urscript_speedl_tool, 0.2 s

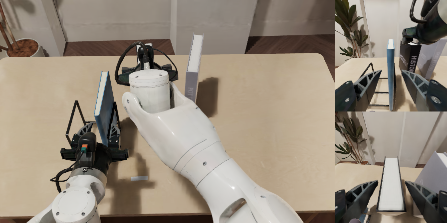R -58 618 621, -10 53 84, 99 1 11, 70. L -161 653 451, 2 23 97, 100 0 -2, 45. Camera 831, 0 79 61, 100 0 0

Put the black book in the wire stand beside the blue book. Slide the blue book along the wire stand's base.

speedl(in_tool([-0.001, 0.000, 0.044, 0.00, 0.00, 0.00]), a=5) # right
rq_move(46) # right
speedl(in_tool([0.000, -0.003, 0.052, 0.00, 0.00, 0.00]), a=5) # left
rq_move(119) # left
